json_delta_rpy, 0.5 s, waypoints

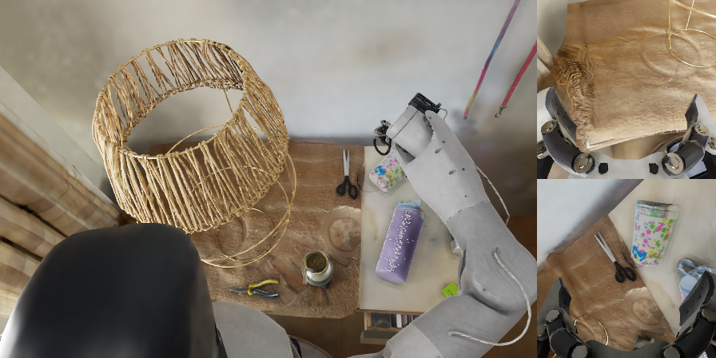R 609 -367 207, 50 0 -87, -54 -78 -31, 125. L 247 343 140, 93 -25 -28, -25 -97 4, 126. Camera 2 -198 1086, 49 16 -86, 8 -99 -14

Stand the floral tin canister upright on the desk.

{"right": {"position": {"x": 24.3, "y": -37.4, "z": -94.5}, "rotation": {"roll": -1.5, "pitch": 7.3, "yaw": -7.0}, "grip": 1.00}}
